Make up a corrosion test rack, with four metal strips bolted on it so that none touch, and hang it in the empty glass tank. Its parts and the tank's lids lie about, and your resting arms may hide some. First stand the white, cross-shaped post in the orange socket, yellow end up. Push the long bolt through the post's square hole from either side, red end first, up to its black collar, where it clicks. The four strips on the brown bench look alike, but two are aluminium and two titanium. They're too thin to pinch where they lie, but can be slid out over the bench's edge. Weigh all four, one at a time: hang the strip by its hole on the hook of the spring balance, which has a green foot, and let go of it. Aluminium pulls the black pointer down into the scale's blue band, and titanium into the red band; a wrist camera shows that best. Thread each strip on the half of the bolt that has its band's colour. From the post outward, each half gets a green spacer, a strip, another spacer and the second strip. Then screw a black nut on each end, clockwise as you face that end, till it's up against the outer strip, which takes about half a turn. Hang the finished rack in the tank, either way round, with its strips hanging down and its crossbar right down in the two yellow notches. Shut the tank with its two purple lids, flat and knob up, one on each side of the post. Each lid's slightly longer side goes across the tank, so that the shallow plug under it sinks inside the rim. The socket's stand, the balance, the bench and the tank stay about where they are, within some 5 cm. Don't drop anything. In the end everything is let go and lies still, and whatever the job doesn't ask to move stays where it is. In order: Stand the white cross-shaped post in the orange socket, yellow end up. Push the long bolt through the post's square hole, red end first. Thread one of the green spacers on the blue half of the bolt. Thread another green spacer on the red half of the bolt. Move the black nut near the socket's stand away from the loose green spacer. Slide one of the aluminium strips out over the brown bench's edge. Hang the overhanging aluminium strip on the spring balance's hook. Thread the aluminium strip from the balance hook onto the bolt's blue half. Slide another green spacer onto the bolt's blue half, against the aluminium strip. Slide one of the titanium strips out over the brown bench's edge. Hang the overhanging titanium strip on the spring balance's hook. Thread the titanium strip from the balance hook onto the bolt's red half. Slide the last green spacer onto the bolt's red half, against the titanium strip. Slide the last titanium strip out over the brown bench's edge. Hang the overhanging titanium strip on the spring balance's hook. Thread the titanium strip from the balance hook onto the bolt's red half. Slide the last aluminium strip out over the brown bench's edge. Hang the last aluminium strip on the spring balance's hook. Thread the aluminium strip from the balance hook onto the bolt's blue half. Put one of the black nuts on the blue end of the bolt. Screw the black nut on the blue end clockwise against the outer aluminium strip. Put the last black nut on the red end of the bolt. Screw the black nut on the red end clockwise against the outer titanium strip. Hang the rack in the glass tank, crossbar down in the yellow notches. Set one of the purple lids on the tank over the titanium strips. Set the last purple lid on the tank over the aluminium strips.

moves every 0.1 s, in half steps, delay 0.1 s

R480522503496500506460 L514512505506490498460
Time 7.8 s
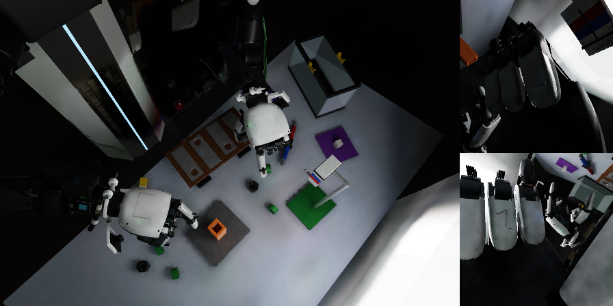C569 R465668271532590530406526522095 L517675314455580460541479411095

R458544500491500513460 L531524512512478495460
R448554503491498515471 L527524510510478497460
R442558503491498517487 L525524509508478498469
R438560500489498519500 L529526512510476497482
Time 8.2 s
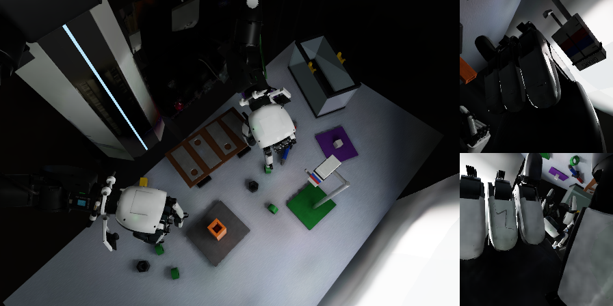C569 R459675272526593526404521519057 L523679317464585461552484416046

R440556501491496517500 L527526512510478497492
R440554503493496516500 L527524512512478495500
R436556504493494516500 L529524512514476495500
R440554505495494516500 L525522511510478497500
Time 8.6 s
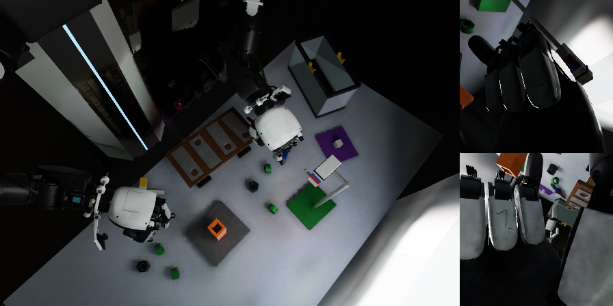C569 R449685273517596521402514515056 L530684321474590465565489424039

R438556508495494516500 L525524511510478497500
R437556512495492516500 L529526516514476495500
R441552511497494514500 L527522512512478495500
R445554523499494514500 L525522513514478495500
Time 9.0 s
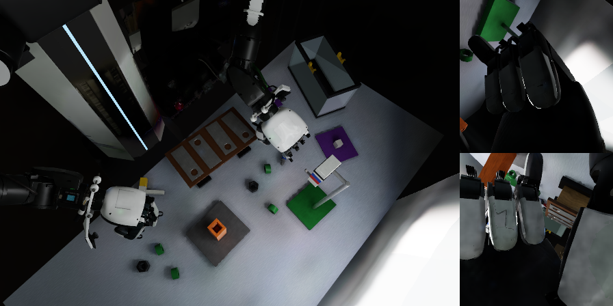C569 R438694276508598519401506510056 L535689324482594470575493434039

R454554533499492512500 L525524517516478495500
R460552538501492510500 L521522515514480495500
R473534526500496506500 L519524517516480495500
R487516511 L517524517516478495500
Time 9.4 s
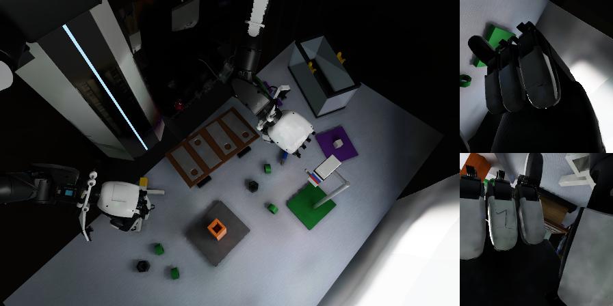C569 R432701282502598519400501505056 L540693328490597479583497445039

R494506498 L515524515514480497500
R498502494 L508516508508488498500
R498502494 L504512506506492498500
R498502494 L503512510508490498500
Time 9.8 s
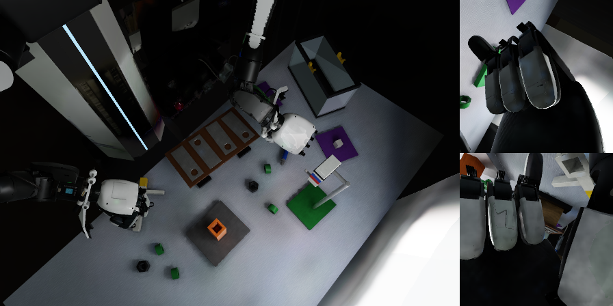C569 R432702282502598519400501505056 L543696330494599485588498453039

R498502494 L503514512510490497500
R498502496 L503514510508492498500
L502512508508492498500
L503512512508490498500
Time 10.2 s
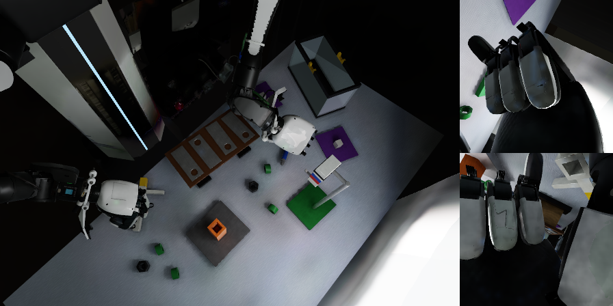C569 R431702282501598518400500505056 L543698332496599491591499458039

L503512510506492500500
L500508506
L500504504
hold
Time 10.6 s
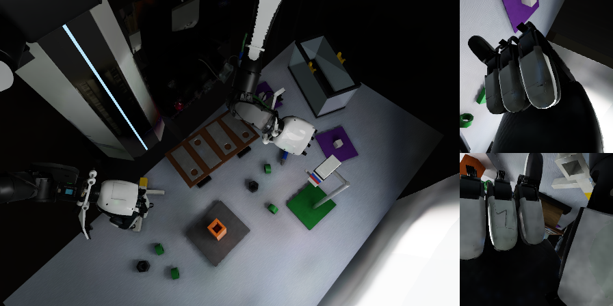C569 R431702282501598518400500505056 L544700333496600492592500460039

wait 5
R511506523
R523514549500502500500
R532520566506502498500
R534520576510500495500
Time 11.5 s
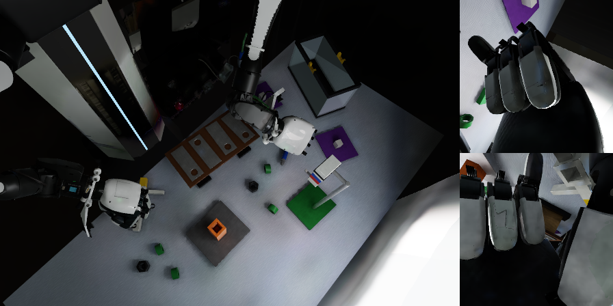C569 R432704284500599514400499507056 L544700333497600492592500461039

R523512553508500496500
R514518527506500498500
R506526506
R504522498
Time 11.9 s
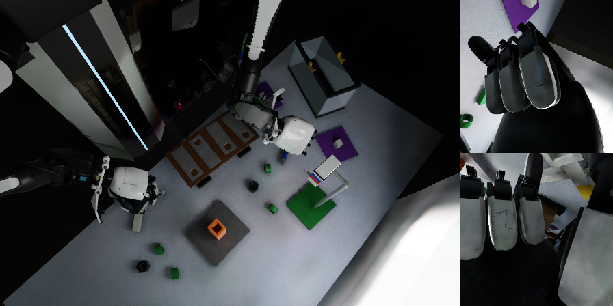C569 R436707292501598518400500507056 L544700333497600493592500461039

R502512500502500498460
R500504502502500498460
R500500500500500500460
R500500500500500500470
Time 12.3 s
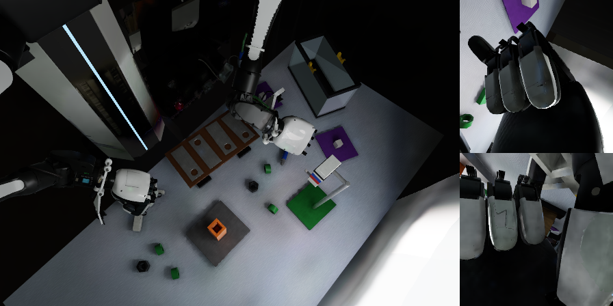C569 R436709291502598518400501507034 L544700333497600493592500461039

R502500502500500500470
R502500500500500500470
R500474502
R500450500
R502456498
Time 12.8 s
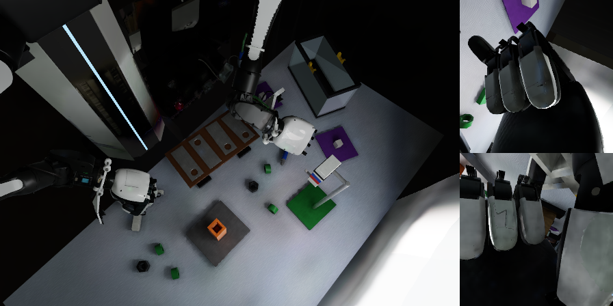C569 R435708292500598519400499507034 L544700333497600493592500461039

R506474492
R504490494
R502496496
hold
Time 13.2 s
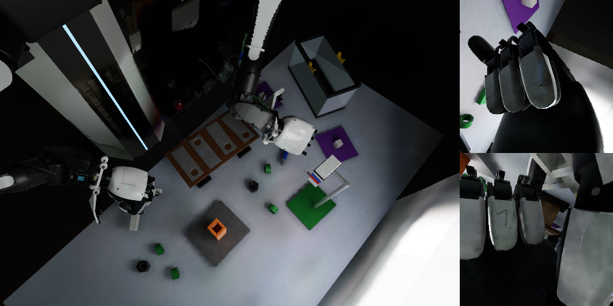C569 R435704291501598518400500507034 L544700333497600493592500461039

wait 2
R524484493509508489490
R545470487521518481490
R557460475521520477490
R558456469521518477490
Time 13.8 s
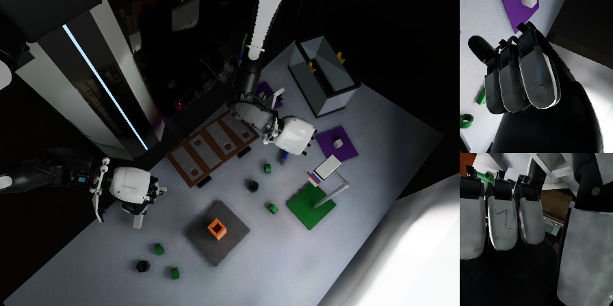C569 R442700291513594532402507518034 L544700333497600493592500461039

R556456469523518477490
R554456469523518477490
R552456469523516479490
R552456471523516479490
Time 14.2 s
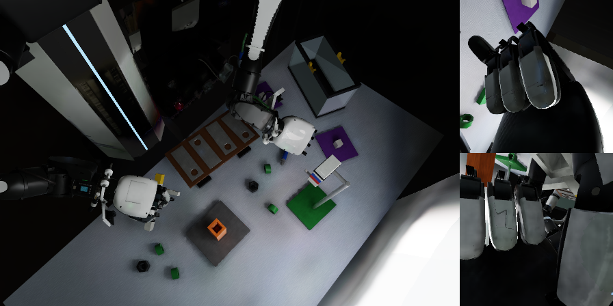C569 R451693288529584545406516531034 L544700333497600493592500461039

R550456471525514479490
R549456473527514478490
R544456471527514480490
R544456471529514482490
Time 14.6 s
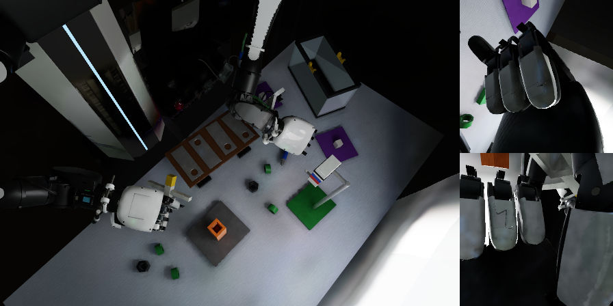C569 R460685285545568558413520544034 L544700333497600493592500461039

R544456471529512482490
R544454471529512482490
R542454472529510482490
R541454474531510482490
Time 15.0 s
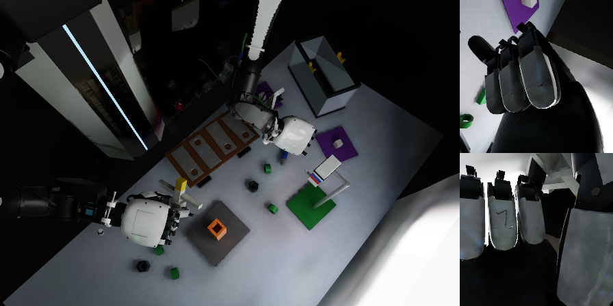C569 R469676282557547568419518556034 L544700333497600493592500461039

R540454472531510484490
R541454474531510484490
R543452474531508482490
R543454476533508482490
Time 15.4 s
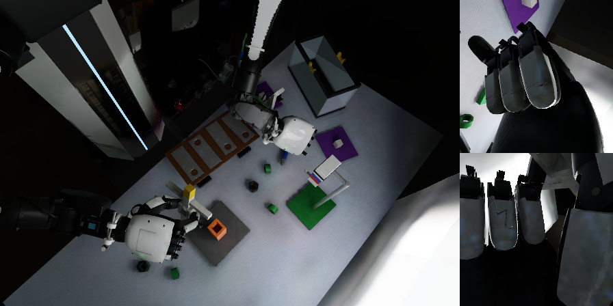C569 R477666277567519572426511566034 L544700333497600493592500461039

R545456473533506484490
R547456473533506482490
R546464471529506482490
R543476476523504485490
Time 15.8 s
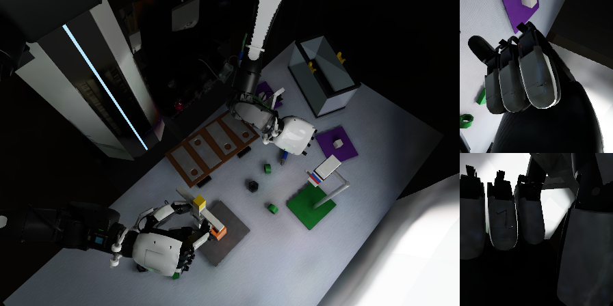C569 R484658273571497571430504571034 L544700333497600493592500461039

R537486482519502489490
R524494491512500493490
R514510497
R508518498502500500490
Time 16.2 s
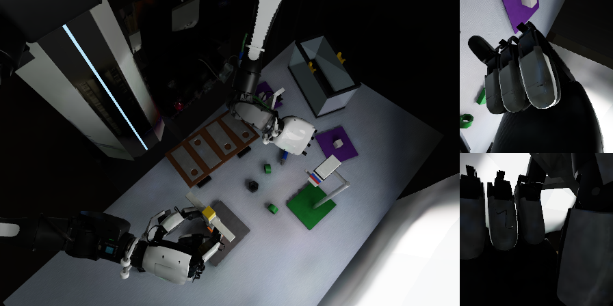C569 R490655269571484568431501572034 L544700333497600493592500461039

R506520500
R504522500504500500490
R504520500
R504522500
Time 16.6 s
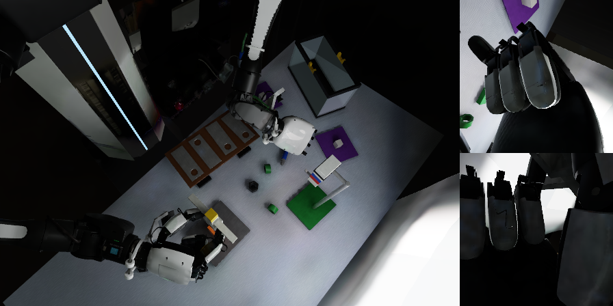C569 R491658269571482568431500572034 L544700333497600493592500461039

R504522500
R502516500502500500490
R502510500
R500504500
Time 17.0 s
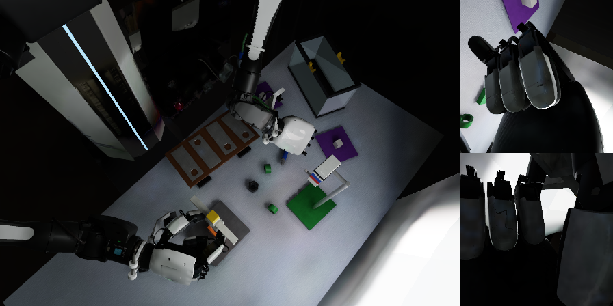C569 R491660269571482568431499572034 L544700333497600493592500461039

hold
hold
R502506498
R502510496
R502516496
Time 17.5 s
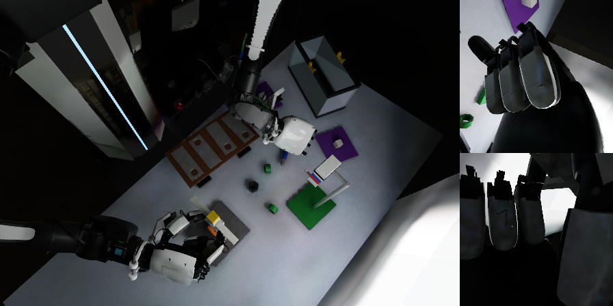C569 R491661269571481568431499572034 L544700333497600493592500461039

R500518498
R500518500
R500514502
R500514502
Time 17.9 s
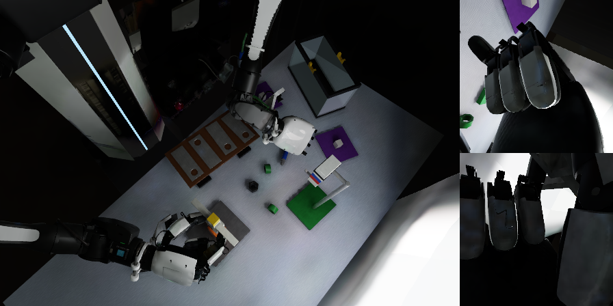C569 R491663268571481568431499572034 L544700333497600493592500461039

R500516500
R500518500
R500514502
R500514502
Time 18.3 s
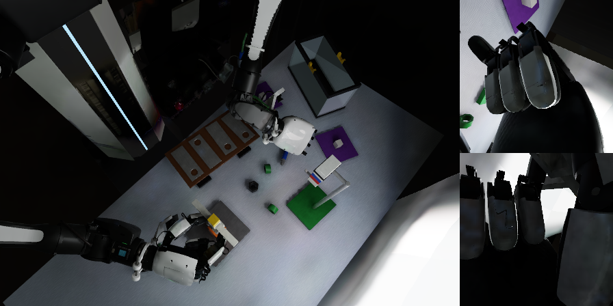C569 R491666268571481568431499572034 L544700333497600493592500461039

R500514500
R500518500
R500514500
R500514502
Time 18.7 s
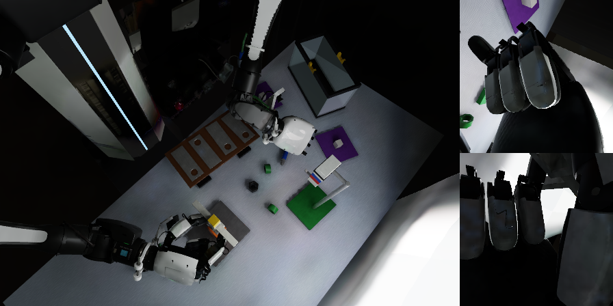C569 R491669268571481568431499572034 L544700333497600493592500461039

R500516502
R500518502
R500514502
R500508500
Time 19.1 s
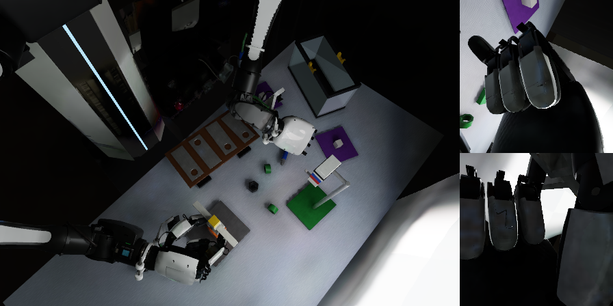C569 R491670268571481568431499573034 L544700333497600493592500461039

R500506502
R502506502
R500506502
R500506502
R500506502
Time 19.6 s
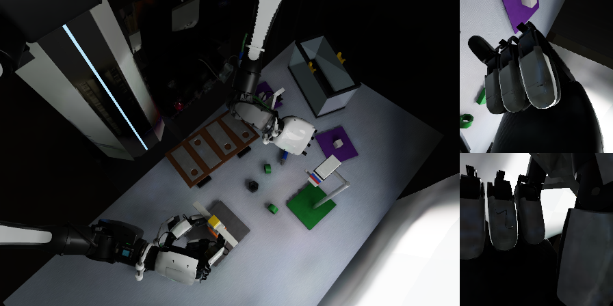C569 R491670268571480568431500572034 L544700333497600493592500461039

R500504502
R500504502
R500504502
hold
R500504500500502500526 L502490500510498495500
R500504500500502500526 L504480504520498491500
R500504502500500500522 L495494486520498491500
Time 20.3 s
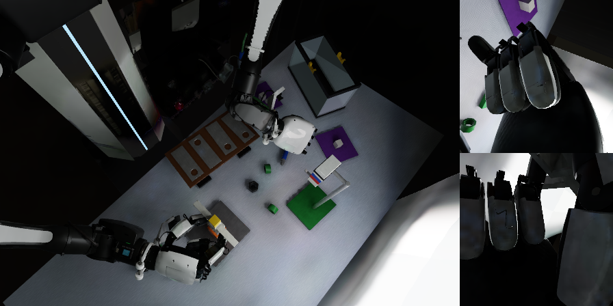C569 R491671268571481567431500573037 L544699335499600499592501461039

R500494500502500498513 L489514475520500491500
R479484475500502498509 L485518479512502497500
R457480456500502498506 L487512485
R459486454498502500505 L496502494
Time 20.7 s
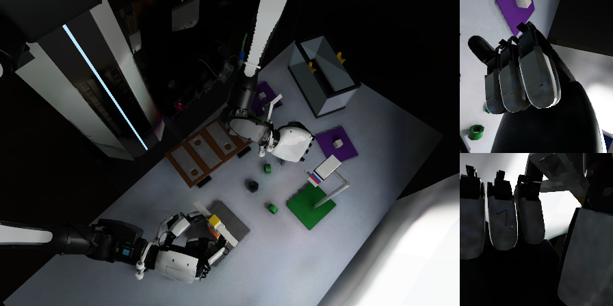C569 R490671268570480568430498572048 L543700332503599510592501461039

R449502457490506507496
R438514463487510511500
R428522468487510515500
R427528476487510519500
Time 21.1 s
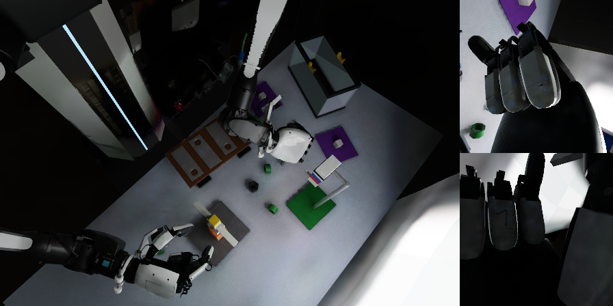C569 R478673260575488566434499575049 L543700332503599510592501461039

R429534480485512521500
R435532488485512519500
R437532492485510519500
R436534494485510521500
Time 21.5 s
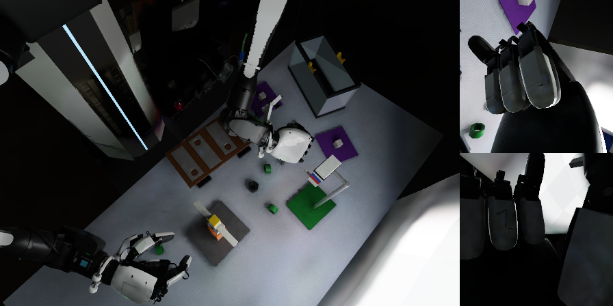C569 R466680257580506560440499580049 L543700332503599510592501461039

R444528493489510519500
R444528495489510521500
R438532494485512523500
R448524495489510519500
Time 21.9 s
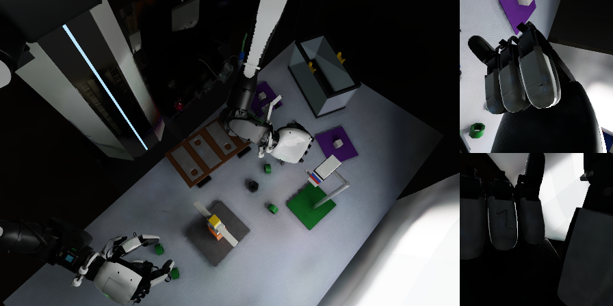C569 R457686255582522553446499584049 L543700332503599510592501461039

R448524497489508521500
R440528495485510525500
R452522497489508519500
R452522499491508519500
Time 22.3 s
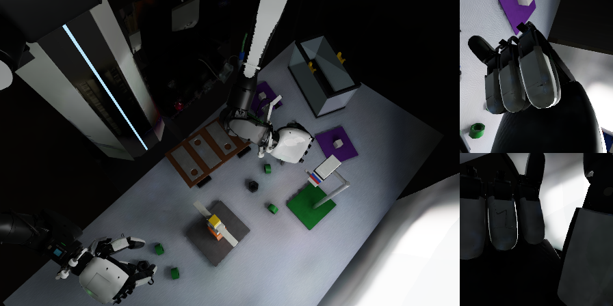C569 R446692254580539545452498588049 L543700332503599510592501461039

R450522497489508521500
R452520497491508519500
R472510500495504510500
R478508499494504508500
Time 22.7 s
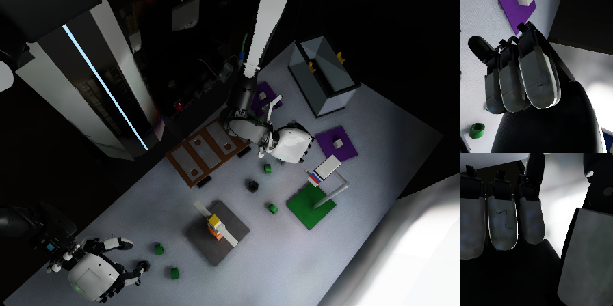C569 R437697253576552539456498590049 L543700332503599510592501461039

R476508499494504508500
R476508499496504508500
R480508499496504508500
R484506499496502506500
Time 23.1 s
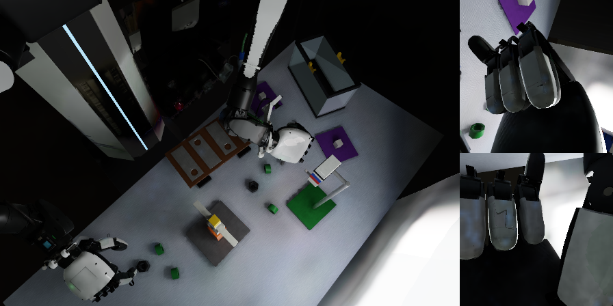C569 R433699253574558535458499591048 L543700332503599510592501461039

R486504501496502504500
R486504499496502506500
R486504499496502506500
R490502501
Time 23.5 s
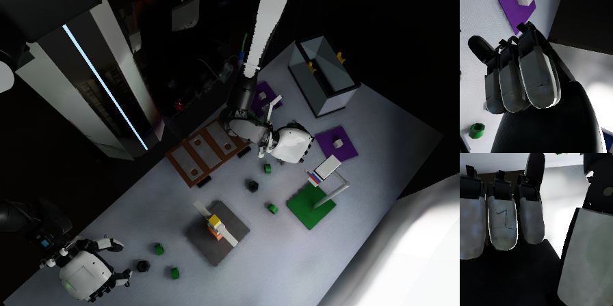C569 R430700252571562532459499591048 L543700332503599510592501461039

R494502500
hold
hold
hold
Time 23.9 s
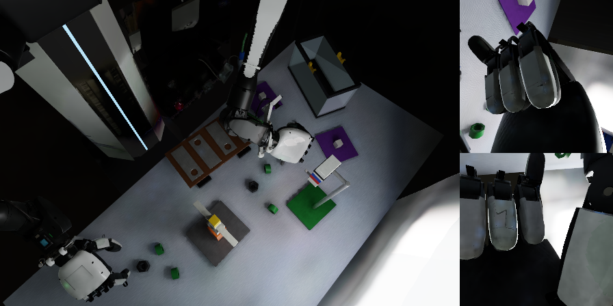C569 R429701252571563532459500591048 L543700332503599510592501461039

hold
L505518488498498498500
L511536475
L509544473
L501546478
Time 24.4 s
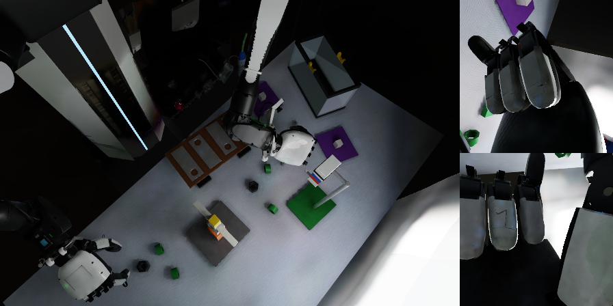C569 R429701252571563532459500591048 L545704329505600509593499463039

L502538494
L502534506
L500522508502500500463
L498510504502500500463
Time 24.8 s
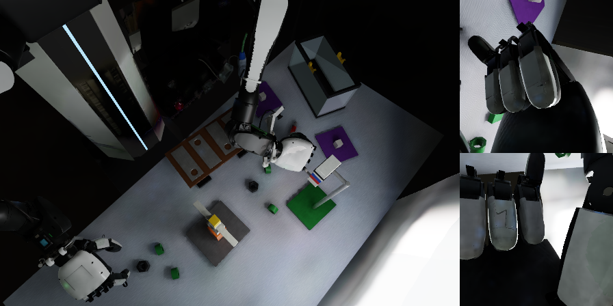C569 R429701252571563532459500591048 L546709328504600509593499463031

L496504498500502500479
L496504498500502500492
L496504498500502500492
L496504500500500502492
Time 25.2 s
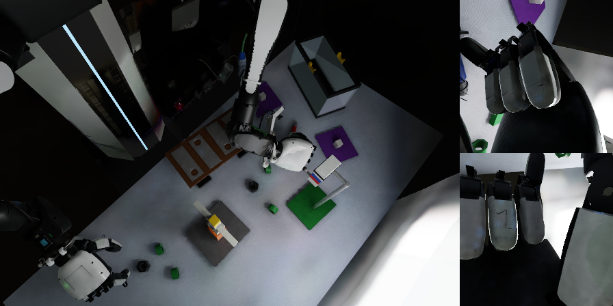C569 R429701252571563532459500591048 L546709329505599509593499463012

L496478500
L498452500
L500460500
L506478500
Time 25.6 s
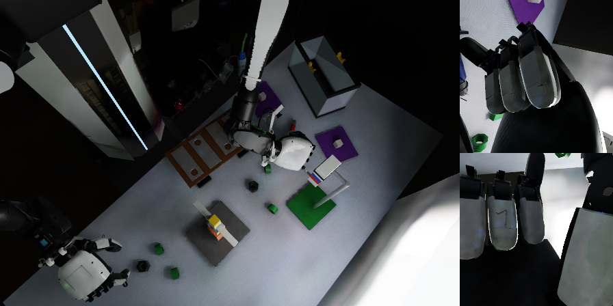C569 R429701252571563532459500591048 L545706329503599510593501462012

L504494502
hold
hold
L494494498490490507492
L488488497483480513492
